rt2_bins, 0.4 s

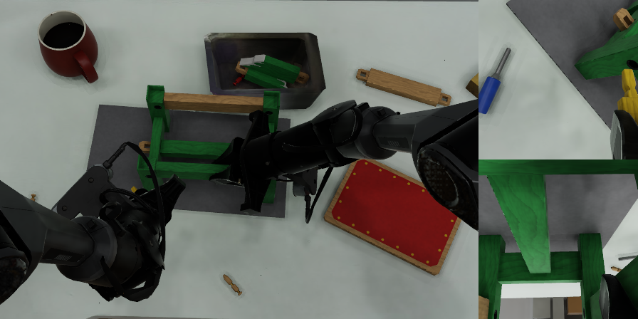R 336 57 88, 5 68 -73, -100 7 -1, 14. L 267 157 135, 58 8 -81, 62 -68 38, 13. Camera -23 23 955, 40 1 -92, 2 -100 0

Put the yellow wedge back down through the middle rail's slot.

0 128 128 128 128 128 128 255 147 134 149 81 140 155 255
